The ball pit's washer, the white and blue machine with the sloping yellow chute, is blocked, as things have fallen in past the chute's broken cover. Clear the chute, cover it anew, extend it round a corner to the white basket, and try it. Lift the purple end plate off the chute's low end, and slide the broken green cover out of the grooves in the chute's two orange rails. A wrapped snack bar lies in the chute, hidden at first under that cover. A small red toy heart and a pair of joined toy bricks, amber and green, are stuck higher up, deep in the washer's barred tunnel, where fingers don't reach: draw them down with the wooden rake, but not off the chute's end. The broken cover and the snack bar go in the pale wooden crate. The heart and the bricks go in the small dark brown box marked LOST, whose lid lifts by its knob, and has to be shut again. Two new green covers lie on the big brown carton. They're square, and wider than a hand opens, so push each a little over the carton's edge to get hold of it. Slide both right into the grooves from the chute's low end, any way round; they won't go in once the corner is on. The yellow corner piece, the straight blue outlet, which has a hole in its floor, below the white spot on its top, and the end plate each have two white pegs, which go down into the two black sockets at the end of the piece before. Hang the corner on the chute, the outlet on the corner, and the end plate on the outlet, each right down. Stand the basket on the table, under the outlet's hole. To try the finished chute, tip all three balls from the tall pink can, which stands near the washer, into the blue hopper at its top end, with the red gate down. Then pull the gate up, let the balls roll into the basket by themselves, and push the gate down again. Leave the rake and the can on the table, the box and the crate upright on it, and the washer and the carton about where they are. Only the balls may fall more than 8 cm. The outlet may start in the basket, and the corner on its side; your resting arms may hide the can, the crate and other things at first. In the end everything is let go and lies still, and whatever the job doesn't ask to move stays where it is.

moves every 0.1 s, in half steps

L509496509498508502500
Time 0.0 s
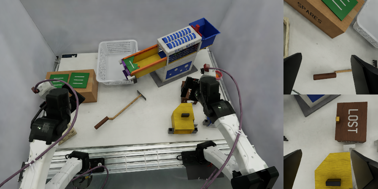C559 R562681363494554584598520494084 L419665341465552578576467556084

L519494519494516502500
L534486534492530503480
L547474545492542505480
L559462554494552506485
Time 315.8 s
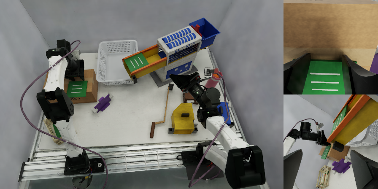C559 R538662371444484581533586540083 L407700396498594533600500505054

L506530442472498498500
L506530444472498498500
L505530446472498498500
L505530446474498498500
L506530444472498498500
L505530446474498498500
L505530446474498498500
L505530446474498498500
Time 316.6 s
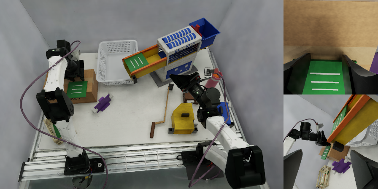C559 R538662371444484581533586540083 L407700395498595532600500506054

L505530448474498498500
L505530450474498498500
L505530450474498498500
L504522464482500499500
L503514478490500499500
L502504494500500500500
L501496508508498501500
L501472514510500501500
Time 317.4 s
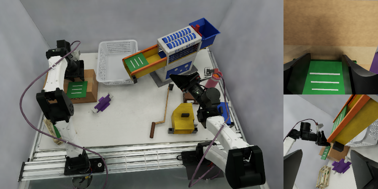C559 R538662371444484581533586540083 L407700395498594533600500506054

L501446520510500501500
L498428494512490495500
L496424466511482489500
L497456428503470478500
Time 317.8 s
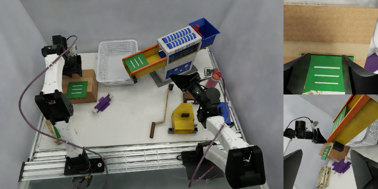C559 R538662371444484581533586540083 L406692396497592539600499510054

L497460414506462472500
L503460420514458469489
L510460439522458467489
L515470455526458466492
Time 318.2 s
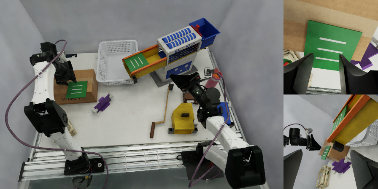C559 R538662371444484581533586540083 L403688381499592540595488530044

L516482463526458466500
L516490469526458464500
L518492471526458464500
L517492477528460462500
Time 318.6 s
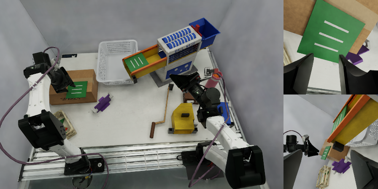C559 R538662371444484581533586540083 L404688372502589546583472548043

L519492481530462462500
L521494487532464462500
L522496493533464460500
L522496499535466460500
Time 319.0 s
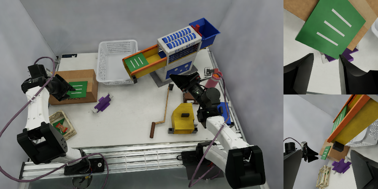C559 R538662371444484581533586540083 L405690367505583556566455560043

L522494503537468460500
L520492507541470460500
L517490509542470463500
L515486513544472463500
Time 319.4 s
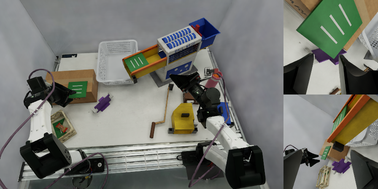C559 R538662371444484581533586540083 L407693364507574567546438563043

L513482515546472465500
L509480513548474467500
L507480508550474469500
L504480504552474471500
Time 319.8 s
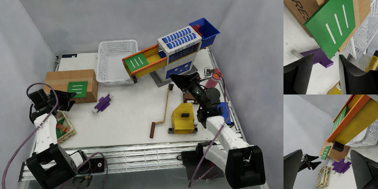C559 R538662371444484581533586540083 L408696362505561579525422558043

L502478500552476473500
L502480498554476475500
L500480496556478477500
L502484500551482481500
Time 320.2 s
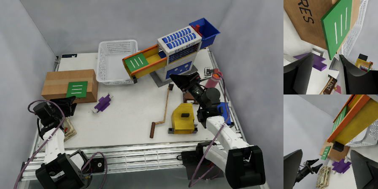C559 R538662371444484581533586540083 L408699359498545589507411545043

L502482504545486485500
L501476508539492490500
L501470508530496496500
L503476510524498500500
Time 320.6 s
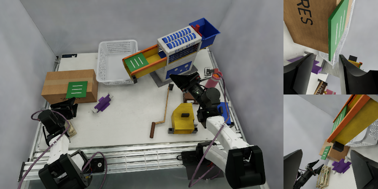C559 R538662371444484581533586540083 L408700358494534594499406534043

L503484510520500501500
L507498508516502501500
L507510508512502499500
L508506506510502499500
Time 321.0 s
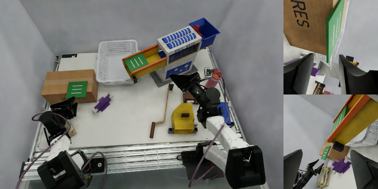C559 R538662371444484581533586540083 L407700359493529596498404528043

L510498507508502501500
L510492505508502503500
L510492505506504502500
L510494503506504502500
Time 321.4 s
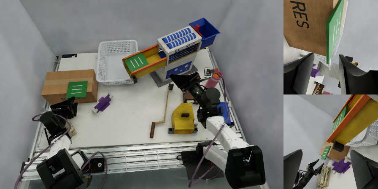C559 R538662371444484581533586540083 L407700360493527596497404527043

L510496503506504502500
L512496503506504502500
L512498503504504500500
L512500503
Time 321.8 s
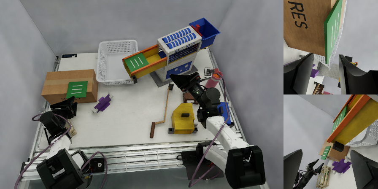C559 R538662371444484581533586540083 L407699360493526596498403526043

L512502501
L512502501
L512502503
L512502503
L512502503
L512502503
L512502503
L510502501
L508502501
L504500500
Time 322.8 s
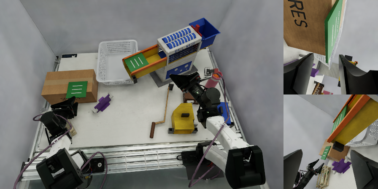C559 R538662371444484581533586540083 L408700360494526596498403525043

hold
hold
hold
hold
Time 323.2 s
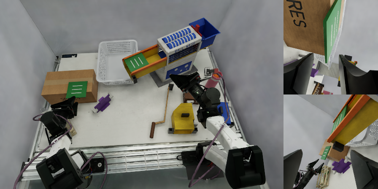C559 R538662371444484581533586540083 L408699360494525597498403525043

hold
L499502510504500500500
L499500520508500501500
L496500528514500503500
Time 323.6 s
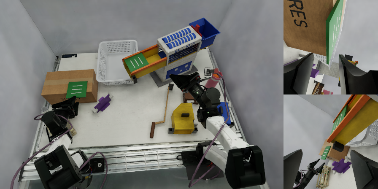C559 R538662371444484581533586540083 L409701361495525597497403525043

L494492532518500503500
L491480523518498505500
L489472521520496507500
L491468519520496507500
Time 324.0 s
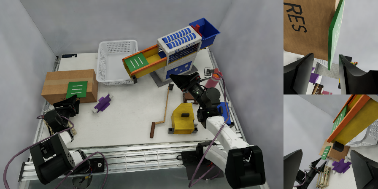C559 R538662371444484581533586540083 L408702365496520598497402520043

L493476522518496505500
L493484520516498503500
L491482517516498503500
L491480515518496505500
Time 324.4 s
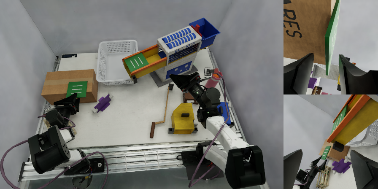C559 R538662371444484581533586540083 L408702367495515599497401515043

L493476516518498505500
L495474518516498505500
L493476514512498505500
L493478510510496505500
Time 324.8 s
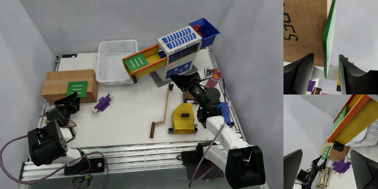C559 R538662371444484581533586540083 L408701369496511599498401511043

L492480507508496503460
L492484507506496502460
L492488505504498502468
L492492505502498502495
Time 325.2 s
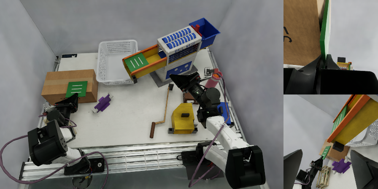C559 R538662371444484581533586540083 L408699369495508600499400508005

L492498505500498500495
L494498506500498500495
L494498506
L494498506
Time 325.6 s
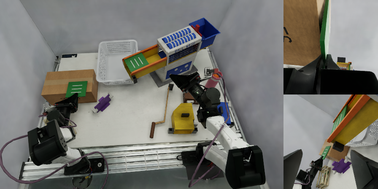C559 R538662371444484581533586540083 L408699369495507600499400507005

L492498505
L492498505
L494498506
L494498506
L494498506
L492498503
L494498504
L494498506
L496498506
L494498506
L492498503
L492498503
L494498504
L494498506
L496498506
L494498504
L494498506
L492498503
L494498504
L494498504
L494498506
L494498506
L494498506
L494478506
L494458504
L494432508
L493412512502500500495
L506388524506510500495
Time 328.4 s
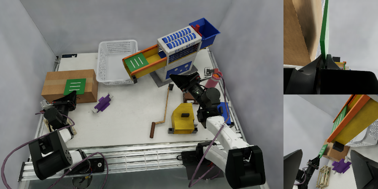C559 R538662371444484581533586540083 L408690370495506600500400506005

L522382531506522496495
L544398535506536492495
L562412536507546490495
L572434531509552491495
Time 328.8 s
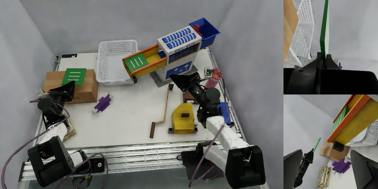C559 R538662371444484581533586540083 L412676375508501600498400501005

L574448531509556491495
L572456527510558493495
L571448523516558497495
L571440517520560499495
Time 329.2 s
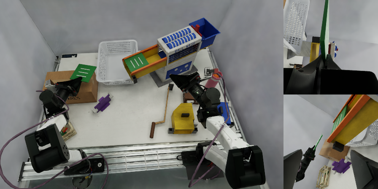C559 R538662371444484581533586540083 L421675381532501595491400504005

L571440511522560501495
L570450504522560503495
L568460500520560505495
L564470496518560505495
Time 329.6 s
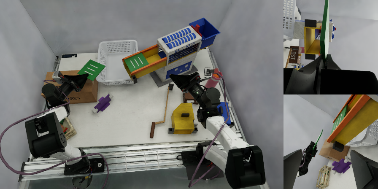C559 R538662371444484581533586540083 L430673384556495583490401501005

L563478494516560507495
L561486490516560507495
L561494488513560509495
L569502492513558509495
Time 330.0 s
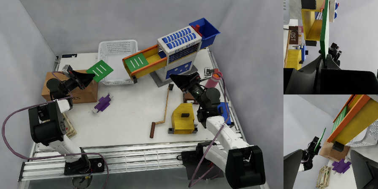C559 R538662371444484581533586540083 L439675384576493564491400501005

L572504497511554511495
L560500498509542509495
L550492501508528506495
L540488507508518506495
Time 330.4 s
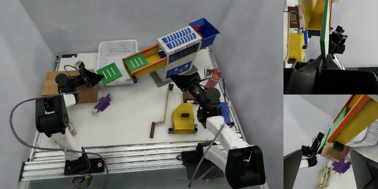C559 R538662371444484581533586540083 L450677384588494547493400500005

L533486512508510504495
L529490516506508504495
L525496516502506502495
L515496517
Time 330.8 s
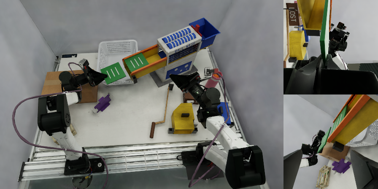C559 R538662371444484581533586540083 L455677384591494542494400498005

L511494519
L511490519
L513488521
L515488523
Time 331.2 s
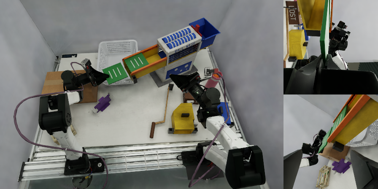C559 R538662371444484581533586540083 L457677385591494540494400499005

L511488523
L503490522
L499490520
L495490520
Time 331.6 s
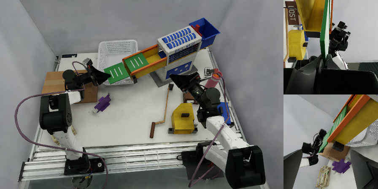C559 R538662371444484581533586540083 L458677385591494540494400499005

L497490518
L497490518
L497490518
L497490518
L497490518
L497490518
L497490514
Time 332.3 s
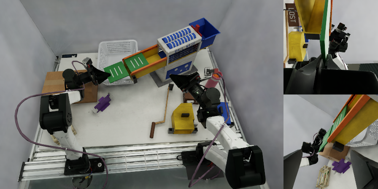C559 R538662371444484581533586540083 L458676387591494541495400498005

L497494510
L498498504
hold
hold
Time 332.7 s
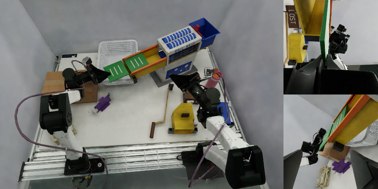C559 R538662371444484581533586540083 L458676387590494542495400498005

hold
L504498502
L508498504
L512498507
L514500507
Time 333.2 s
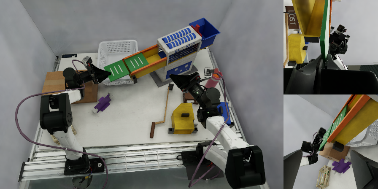C559 R538662371444484581533586540083 L459676388590494542495400498005

L514500507
L514502507
L514502507
L514502507
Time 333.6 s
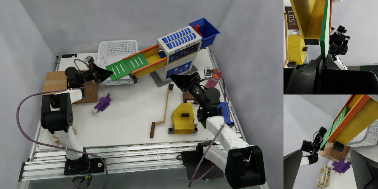C559 R538662371444484581533586540083 L461676389591494542495400498005

L512502507
L512500507
L508500506
L506500504
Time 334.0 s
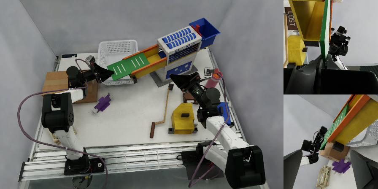C559 R538662371444484581533586540083 L463676389591494542495400498005

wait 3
L506500504
L512500507
L514498507
L516498507
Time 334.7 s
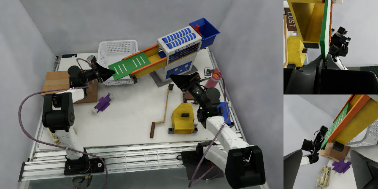C559 R538662371444484581533586540083 L464676390591495542495400498005

L516498507502498500495
L516500505
L516500507
L518500507
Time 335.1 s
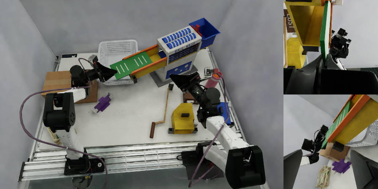C559 R538662371444484581533586540083 L466676391590494543495400498005

L516498507500498500495
L516498507
L516498507
L516498507
